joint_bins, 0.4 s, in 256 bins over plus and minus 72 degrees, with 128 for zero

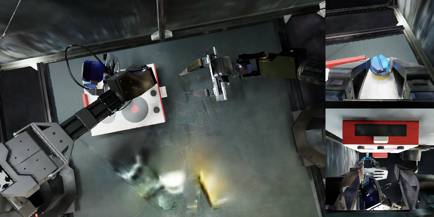R joints -45 16 34 111 46 -141, 239 -37 118, -1 93 -36, -100 -1 -1, 50. L joints 33 34 -4 38 106 -142, 295 251 103, 16 85 -51, 98 -19 0, 30. Camera 131 54 767, 7 -2 -100, -19 -98 0

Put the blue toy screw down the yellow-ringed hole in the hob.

128 128 128 128 128 128 198 128 130 129 128 126 127 0
